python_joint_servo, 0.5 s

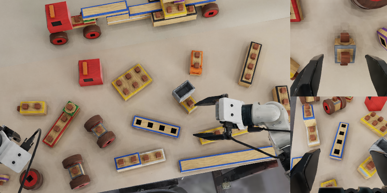R joints -28 -72 24 4 48 -2 66, 270 -133 107, 13 85 -50, 99 -12 6, 69. L joints -92 81 -113 44 2 -61 -51, 253 338 54, 0 -2 -100, -76 65 -1, 55. Camera 70 17 929, 31 -3 -95, -10 -100 0
right.servo_j([-0.490, -1.260, 0.424, 0.070, 0.836, -0.033, 1.154])
right.gripper.move(0.069)
left.servo_j([-1.608, 1.418, -1.976, 0.770, 0.027, -1.071, -0.883])
left.gripper.move(0.055)

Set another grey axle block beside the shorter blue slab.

right.gripper.move(0.070)
left.servo_j([-1.547, 1.388, -1.978, 0.809, 0.084, -1.051, -0.795])
